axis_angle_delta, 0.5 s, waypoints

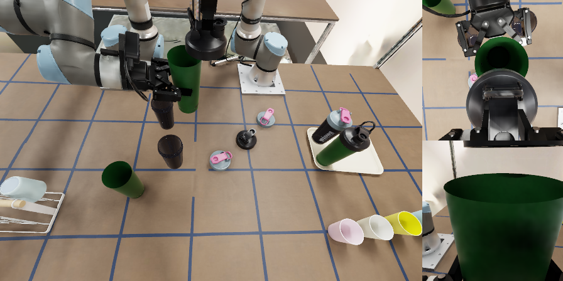R 422 -15 351, -17 95 -26, 98 17 -1, 78. L 427 28 519, 0 0 -100, -100 0 0, 31. Camera 819 15 709, -50 7 -86, 2 100 6

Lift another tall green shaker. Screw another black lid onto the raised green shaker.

right position: 0.0 0.0 0.1; rotation: 0.03 -0.81 0.58 0.2; gripper: 3.7
left position: -0.2 -1.6 -0.4; rotation: -0.16 -0.30 0.94 0.5; gripper: 0.0
